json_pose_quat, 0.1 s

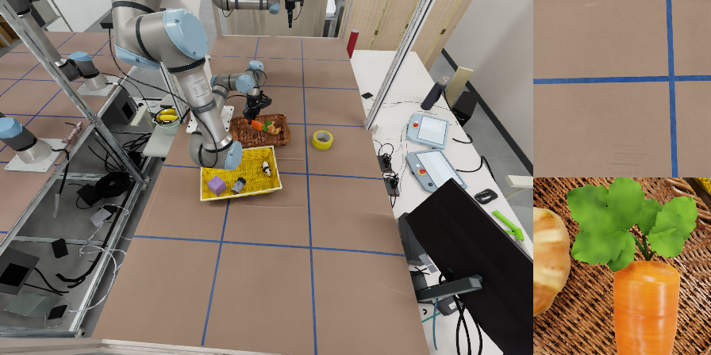R 271 -121 104, -11 -16 -98, -57 -80 20, 30. L 489 865 227, 9 6 -99, -2 -100 -7, 87. Camera 419 -1138 999, -4 57 -82, 100 6 0
{"right": {"position": [0.271, -0.121, 0.104], "rotation": [0.095, 0.948, -0.301, -0.030], "gripper": 0.030}, "left": {"position": [0.489, 0.865, 0.227], "rotation": [0.033, -0.998, 0.010, -0.046], "gripper": 0.087}}

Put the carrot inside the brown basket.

{"right": {"position": [0.274, -0.116, 0.046], "gripper": 0.000}}
